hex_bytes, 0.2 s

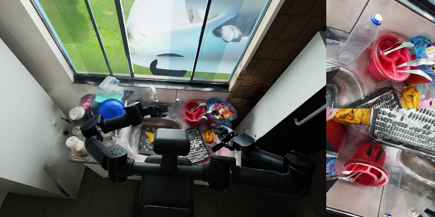R 354 1072 517, -36 56 75, -39 -82 42, 29. L 27 1083 644, 64 67 38, 10 41 -90, 33. Camera 1385, 1 85 53, 100 -1 0

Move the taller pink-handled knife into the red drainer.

800800800800800800B7F7477A478B81F79078BB40
